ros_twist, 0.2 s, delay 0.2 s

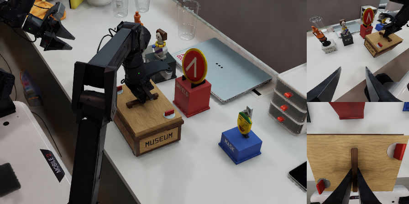R 341 -22 124, 18 -1 -98, -10 -100 -1, 12. L 247 269 200, 73 -43 -53, -51 -86 0, 59. Camera -118 -784 890, 41 63 -66, 84 -55 0

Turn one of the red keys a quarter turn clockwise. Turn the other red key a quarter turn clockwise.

right_twist: {linear: {x: 0.002, y: -0.003, z: 0.000}, angular: {x: -0.03, y: -0.01, z: 0.00}}
right_gripper: {position: 0.038}
left_twist: {linear: {x: 0.000, y: 0.000, z: 0.000}, angular: {x: 0.00, y: 0.00, z: 0.00}}
left_gripper: {position: 0.060}
